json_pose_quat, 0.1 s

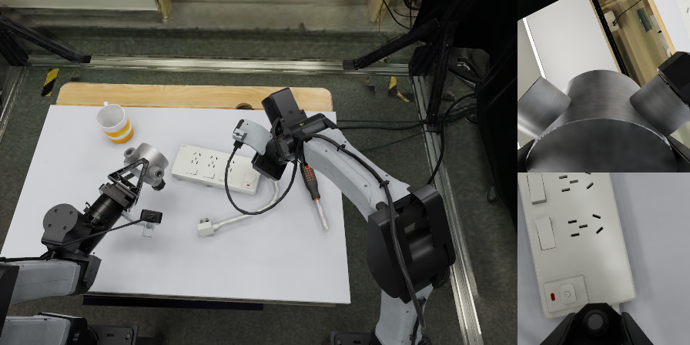R 394 -43 91, 20 41 -89, 92 -39 3, 27. L 336 205 153, 87 -50 -2, 17 34 -93, 72. Camera 15 -43 832, 43 0 -90, 3 -100 1
{"right": {"position": [0.394, -0.043, 0.091], "rotation": [0.118, -0.809, -0.540, -0.201], "gripper": 0.027}, "left": {"position": [0.336, 0.205, 0.153], "rotation": [0.460, -0.233, 0.675, -0.527], "gripper": 0.072}}

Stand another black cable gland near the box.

{"right": {"position": [0.339, -0.057, 0.093], "rotation": [0.066, -0.821, -0.555, -0.118], "gripper": 0.014}, "left": {"gripper": 0.055}}
